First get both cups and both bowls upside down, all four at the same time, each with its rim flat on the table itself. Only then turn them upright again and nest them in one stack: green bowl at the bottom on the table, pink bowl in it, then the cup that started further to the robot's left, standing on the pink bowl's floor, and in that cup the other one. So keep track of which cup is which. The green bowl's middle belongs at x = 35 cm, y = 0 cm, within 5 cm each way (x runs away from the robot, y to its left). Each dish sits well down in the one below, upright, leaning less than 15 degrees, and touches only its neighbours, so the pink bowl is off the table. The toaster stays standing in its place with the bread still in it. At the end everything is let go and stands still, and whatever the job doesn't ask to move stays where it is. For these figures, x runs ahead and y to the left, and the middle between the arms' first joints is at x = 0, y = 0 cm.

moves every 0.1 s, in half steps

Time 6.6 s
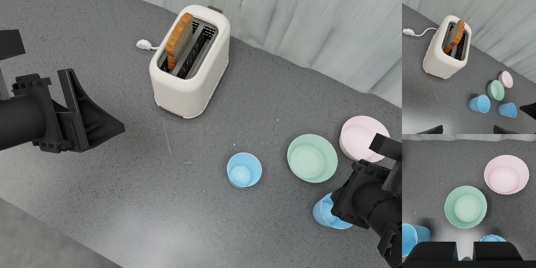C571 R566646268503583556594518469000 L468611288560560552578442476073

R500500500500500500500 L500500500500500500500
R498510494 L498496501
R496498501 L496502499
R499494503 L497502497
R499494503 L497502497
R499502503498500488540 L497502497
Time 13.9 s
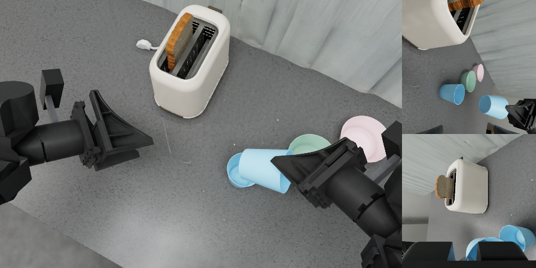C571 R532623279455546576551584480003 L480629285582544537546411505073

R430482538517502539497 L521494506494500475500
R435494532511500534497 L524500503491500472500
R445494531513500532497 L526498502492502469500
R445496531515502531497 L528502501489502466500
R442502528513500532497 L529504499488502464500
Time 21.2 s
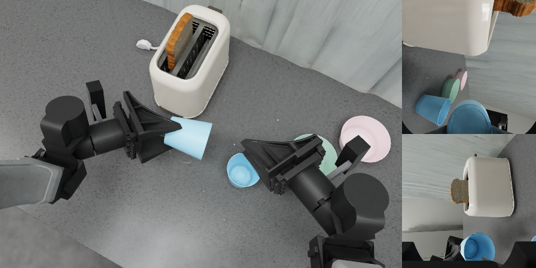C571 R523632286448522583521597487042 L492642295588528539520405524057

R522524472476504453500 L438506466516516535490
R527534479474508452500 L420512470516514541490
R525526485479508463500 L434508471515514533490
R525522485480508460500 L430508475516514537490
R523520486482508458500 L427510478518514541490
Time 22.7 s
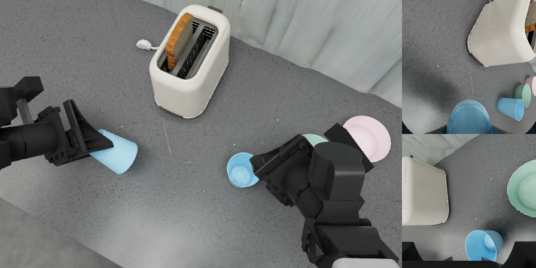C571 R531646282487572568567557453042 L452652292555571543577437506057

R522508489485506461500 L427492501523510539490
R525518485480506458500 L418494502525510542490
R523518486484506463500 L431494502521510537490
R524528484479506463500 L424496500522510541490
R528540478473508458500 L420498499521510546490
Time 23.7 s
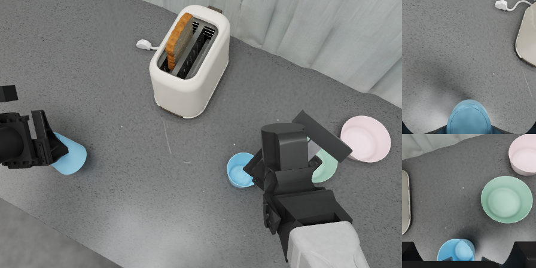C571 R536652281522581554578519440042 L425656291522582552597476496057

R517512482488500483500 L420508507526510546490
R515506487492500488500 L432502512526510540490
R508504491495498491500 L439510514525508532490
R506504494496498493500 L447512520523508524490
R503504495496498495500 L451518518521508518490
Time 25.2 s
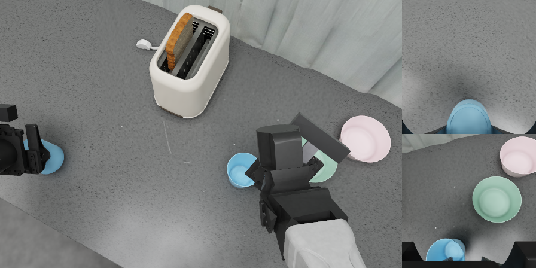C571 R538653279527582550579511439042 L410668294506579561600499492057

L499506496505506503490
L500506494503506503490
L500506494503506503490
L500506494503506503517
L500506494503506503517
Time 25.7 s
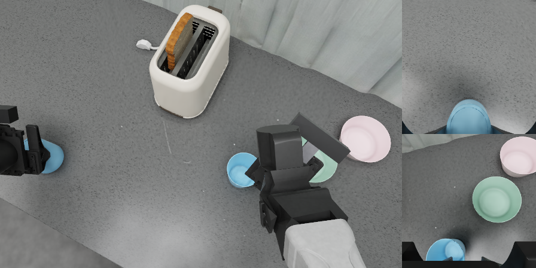C571 R538653279527582550579511439042 L410668293505578562600500491065

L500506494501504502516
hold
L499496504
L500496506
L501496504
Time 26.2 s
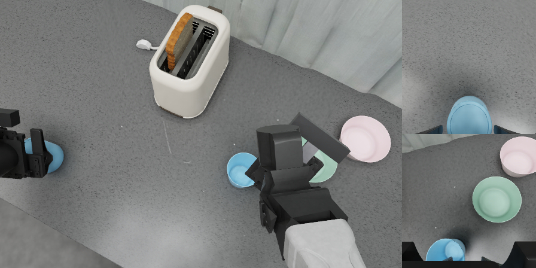C571 R538653279527582550579511439042 L410669293506578562599501490073

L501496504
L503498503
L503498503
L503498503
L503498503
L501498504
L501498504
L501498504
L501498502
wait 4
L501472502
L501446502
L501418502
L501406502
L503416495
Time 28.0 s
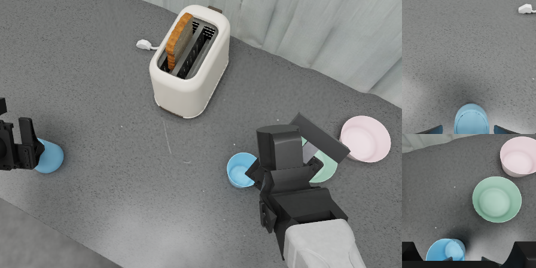C571 R538653279527582550579511439042 L409657296505575566599503490073

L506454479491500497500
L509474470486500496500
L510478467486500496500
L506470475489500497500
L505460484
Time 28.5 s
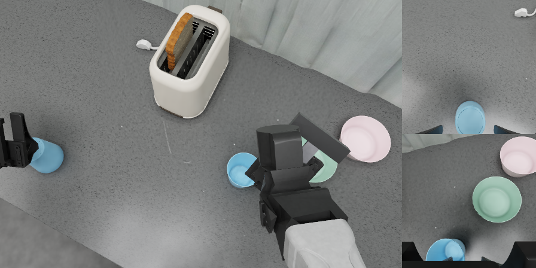C571 R538653279527582550579511439042 L409652295506577563599501490073

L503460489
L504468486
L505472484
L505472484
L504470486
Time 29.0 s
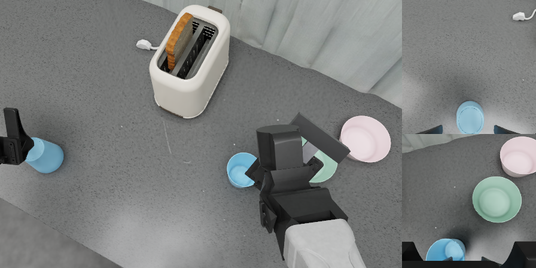C571 R538653279527582550579511439042 L409648295506578563599501490073

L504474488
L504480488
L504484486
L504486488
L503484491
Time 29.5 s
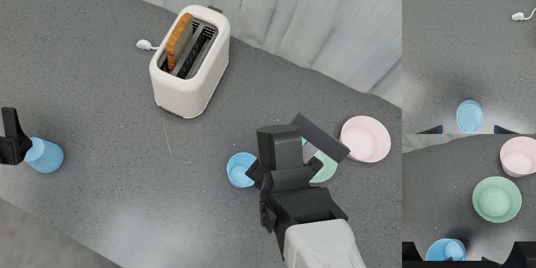C571 R538653279527582550579511439042 L410646294506578562599501490073

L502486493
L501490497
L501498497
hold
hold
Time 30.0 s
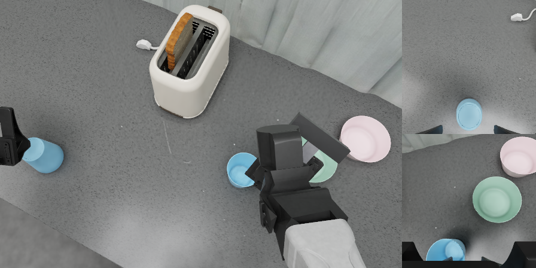C571 R538653279527582550579511440042 L410645293506578562599501490073

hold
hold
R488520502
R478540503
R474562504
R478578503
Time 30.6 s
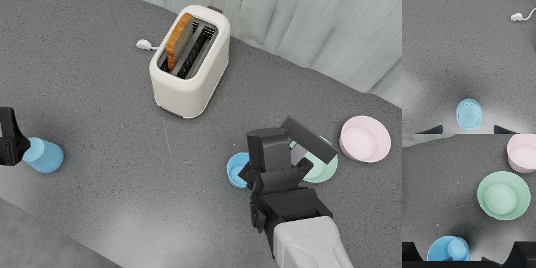C571 R535658279526582550580511441042 L410645293506578562599500490073

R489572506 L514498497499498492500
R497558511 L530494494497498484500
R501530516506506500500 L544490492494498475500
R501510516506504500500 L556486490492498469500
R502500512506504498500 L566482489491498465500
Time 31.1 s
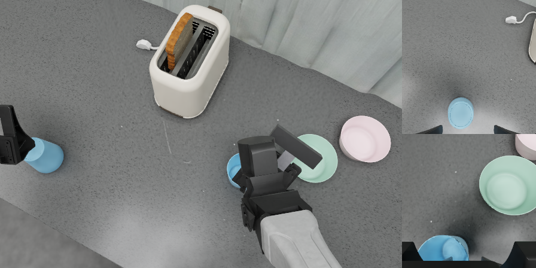C571 R533668279525583550580511441042 L414643293512579560599491492073

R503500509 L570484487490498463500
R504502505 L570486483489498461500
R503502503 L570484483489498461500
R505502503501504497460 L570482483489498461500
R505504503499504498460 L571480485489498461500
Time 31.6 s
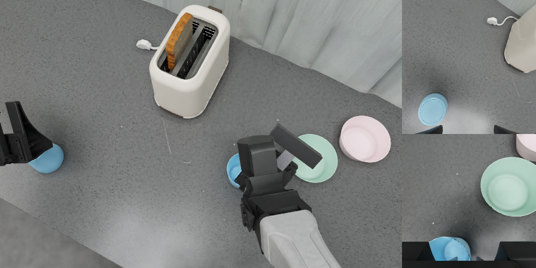C571 R533668280526582551580512441016 L425642291527578556595471495073

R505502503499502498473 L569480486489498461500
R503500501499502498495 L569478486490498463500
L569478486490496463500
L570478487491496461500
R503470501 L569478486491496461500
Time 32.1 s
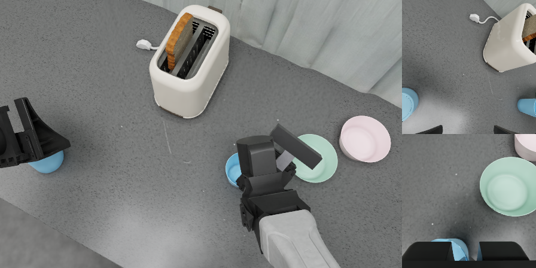C571 R533668280527582550579512440004 L436639289542574552587452499073

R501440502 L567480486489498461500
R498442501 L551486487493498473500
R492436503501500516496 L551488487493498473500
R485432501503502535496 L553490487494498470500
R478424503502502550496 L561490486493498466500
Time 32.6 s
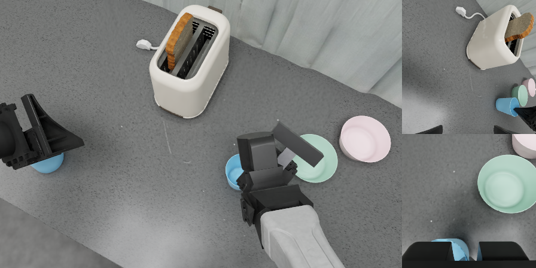C571 R533666279524586546578511438004 L445635287553569549578438504073

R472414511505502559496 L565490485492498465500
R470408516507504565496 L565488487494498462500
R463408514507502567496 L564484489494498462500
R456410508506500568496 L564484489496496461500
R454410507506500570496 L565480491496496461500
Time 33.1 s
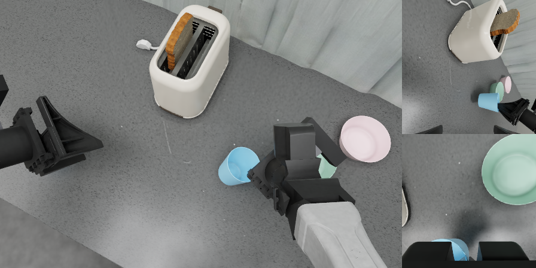C571 R530660280498590543567534433004 L456634285565560546564423510073

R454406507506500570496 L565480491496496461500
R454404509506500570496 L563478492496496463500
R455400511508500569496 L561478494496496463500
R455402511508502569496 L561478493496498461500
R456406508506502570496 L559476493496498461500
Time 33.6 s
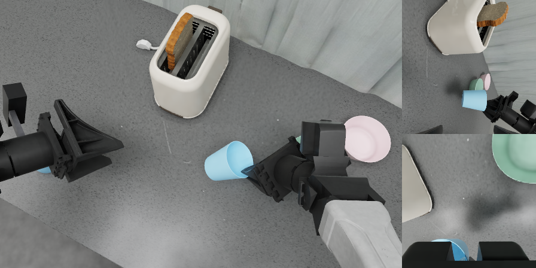C571 R525654280468585542548553430004 L467631283575548545546413516073

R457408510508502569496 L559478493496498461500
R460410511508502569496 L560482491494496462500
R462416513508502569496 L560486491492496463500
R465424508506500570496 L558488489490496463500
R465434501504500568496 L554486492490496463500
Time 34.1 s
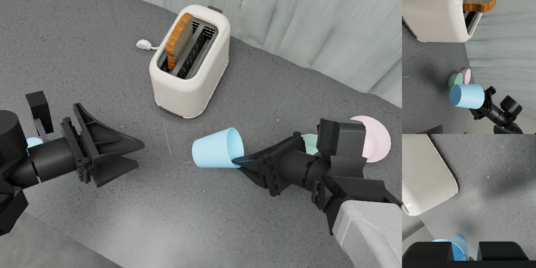C571 R518643283443568546523567429004 L479627282583534544527406520073

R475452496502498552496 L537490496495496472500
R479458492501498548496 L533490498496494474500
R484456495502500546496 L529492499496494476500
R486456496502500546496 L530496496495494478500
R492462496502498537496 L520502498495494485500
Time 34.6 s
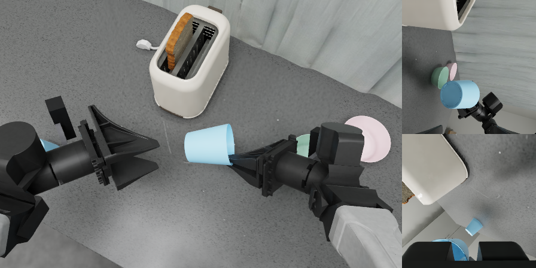C571 R514640284429553547504569428004 L486625281587522543513404524073

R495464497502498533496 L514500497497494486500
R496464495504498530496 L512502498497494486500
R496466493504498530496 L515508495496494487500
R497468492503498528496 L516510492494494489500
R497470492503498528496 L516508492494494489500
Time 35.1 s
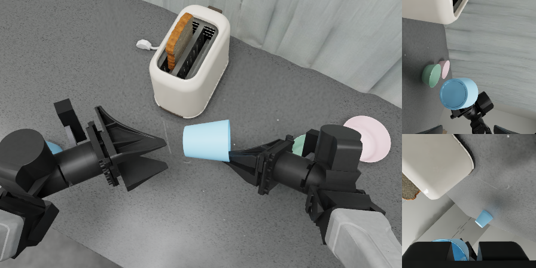C571 R512637285424544548494569428004 L490623280589516544505403525073

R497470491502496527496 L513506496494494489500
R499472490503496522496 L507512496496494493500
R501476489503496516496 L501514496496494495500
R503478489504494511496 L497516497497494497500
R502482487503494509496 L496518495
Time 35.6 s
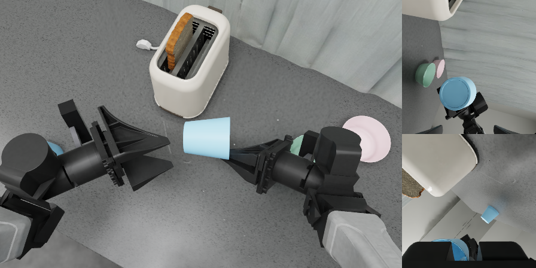C571 R512635285422538549488568428004 L491622281589512545501403525073

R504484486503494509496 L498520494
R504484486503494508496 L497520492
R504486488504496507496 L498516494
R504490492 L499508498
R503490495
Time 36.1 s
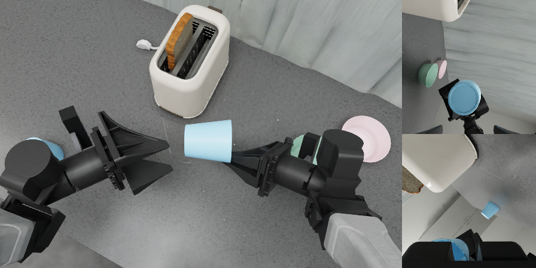C571 R512635283419535548487568428004 L491624280588513546501404527073

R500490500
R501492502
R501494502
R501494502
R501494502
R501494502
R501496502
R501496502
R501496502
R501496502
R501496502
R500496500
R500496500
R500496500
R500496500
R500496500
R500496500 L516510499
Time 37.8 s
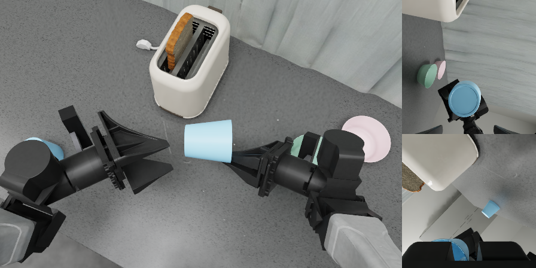C571 R512634283419534548487569428004 L491624280588513546500404527073

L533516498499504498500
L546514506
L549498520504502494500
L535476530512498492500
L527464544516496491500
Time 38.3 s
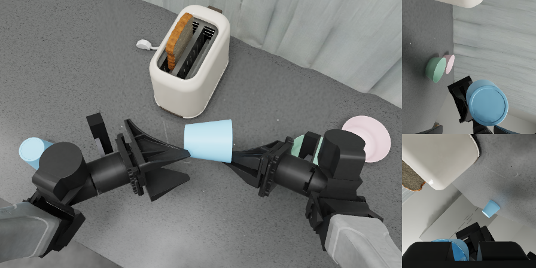C571 R512633283419534548487569429004 L499631278590517541504405532073

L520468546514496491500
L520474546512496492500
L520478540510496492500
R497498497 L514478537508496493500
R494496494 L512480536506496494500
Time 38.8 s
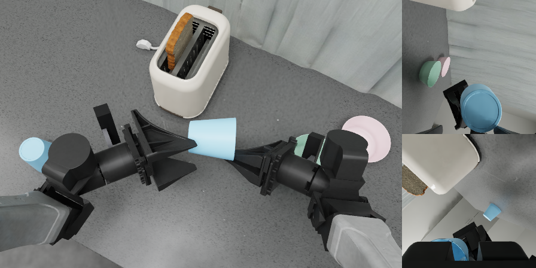C571 R514634284421535550485568429004 L502630282590514541502405530073

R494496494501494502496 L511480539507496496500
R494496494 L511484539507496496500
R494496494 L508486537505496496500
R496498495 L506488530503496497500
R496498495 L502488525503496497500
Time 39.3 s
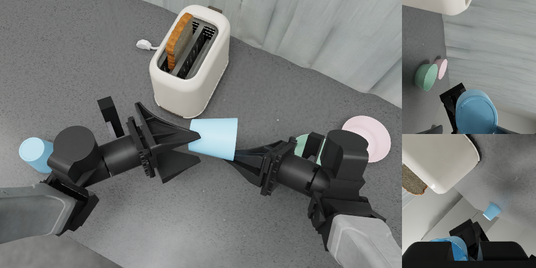C571 R513634284420535549486569429004 L503630285590513541501404528073

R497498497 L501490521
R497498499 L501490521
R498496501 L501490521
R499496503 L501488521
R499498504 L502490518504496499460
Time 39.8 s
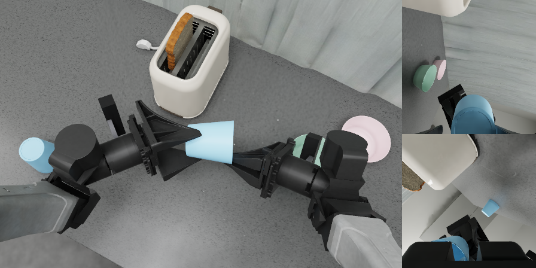C571 R513634283418534547487568428004 L504629287590511542499404527066

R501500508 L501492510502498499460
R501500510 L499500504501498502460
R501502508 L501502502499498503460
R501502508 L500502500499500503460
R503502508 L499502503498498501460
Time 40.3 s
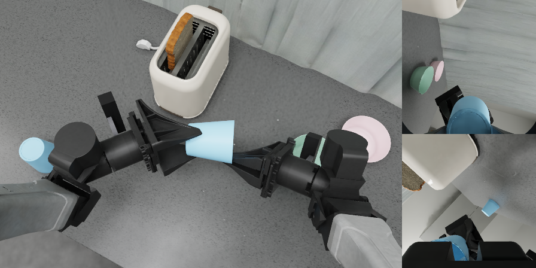C571 R513633283419534547487568428004 L504628288590510543499404526057

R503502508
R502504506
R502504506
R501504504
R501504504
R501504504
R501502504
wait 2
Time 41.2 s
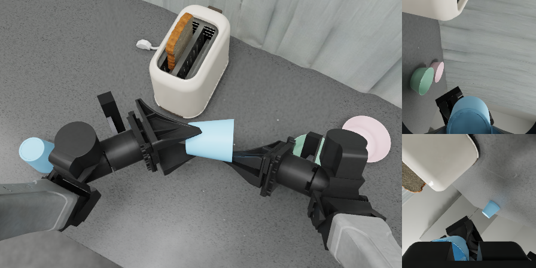C571 R513633283419535548487568428004 L504628288590511543499404527057

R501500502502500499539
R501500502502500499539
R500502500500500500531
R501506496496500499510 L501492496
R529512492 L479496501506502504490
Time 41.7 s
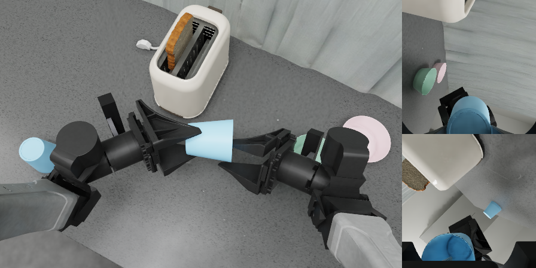C571 R513632284419534549487570430043 L503630288589513544500404529057

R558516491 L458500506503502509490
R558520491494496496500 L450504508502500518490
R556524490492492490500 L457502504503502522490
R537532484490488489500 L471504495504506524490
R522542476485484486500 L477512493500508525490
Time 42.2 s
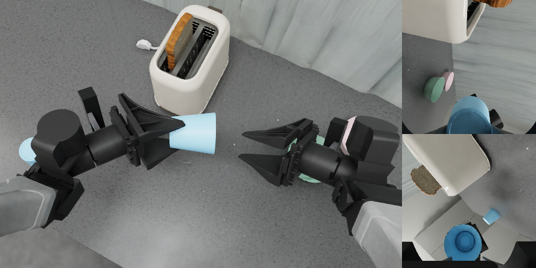C571 R522630287422537550494575434043 L495632292585524548509405531057

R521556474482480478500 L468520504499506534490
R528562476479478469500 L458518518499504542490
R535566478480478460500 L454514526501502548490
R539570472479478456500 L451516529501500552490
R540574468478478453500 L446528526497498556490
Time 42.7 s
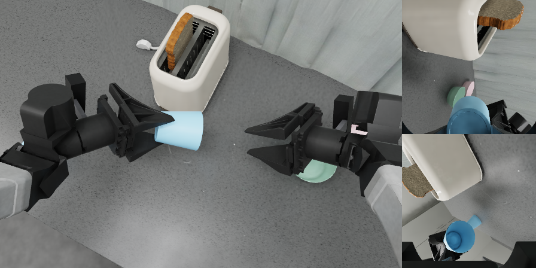C571 R525633290426554541520575437043 L488635296575546547533412534057

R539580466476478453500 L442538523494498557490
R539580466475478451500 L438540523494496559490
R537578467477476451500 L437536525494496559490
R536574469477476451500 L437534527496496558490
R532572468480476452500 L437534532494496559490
